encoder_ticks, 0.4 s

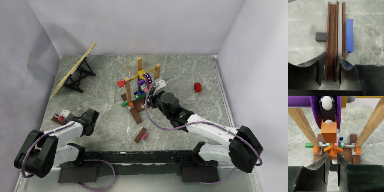R joints 48 68 36 16 17 5, 289 -55 197, 84 49 -25, 50 -86 0, 14. L joints -20 68 15 -27 -62 -80, 180 383 27, 37 81 -46, 91 -41 3, 26. Camera -180 -11 963, 51 -2 -86, -1 -100 1
2593,2819,2461,2231,2243,2101,14,1823,2825,2223,1735,1339,1136,26

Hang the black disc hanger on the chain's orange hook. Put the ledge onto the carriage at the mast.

2599,2818,2461,2226,2254,2100,36,1823,2830,2224,1725,1332,1126,0
